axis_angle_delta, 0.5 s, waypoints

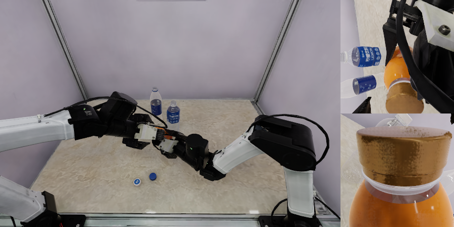R 291 38 137, 71 70 -8, 53 -46 71, 58. L 249 85 202, 49 -52 -70, -73 18 -65, 70. Camera -173 -1 652, 76 1 -65, 1 -100 -1

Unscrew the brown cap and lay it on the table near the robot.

right rotation: -0.71 -0.70 0.07 0.2; gripper: 4.7
left position: 0.0 0.1 -0.4; rotation: 0.79 0.50 -0.37 0.3; gripper: 6.7
